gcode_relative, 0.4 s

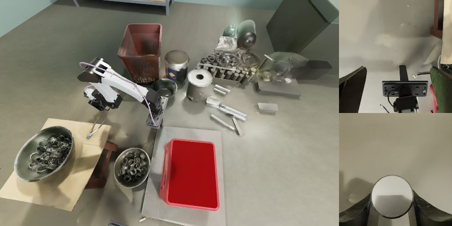R 481 -322 69, 91 -2 -40, -2 -100 0, 34. L 270 351 510, 46 -1 -89, 0 -100 1, 87. Camera -150 0 811, 11 -46 -88, -97 -24 0

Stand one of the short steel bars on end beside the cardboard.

T1 G91 G1 X-0.8 Y-0.6 Z-8.3 A0.0 B0.2 C0.0 S17.8
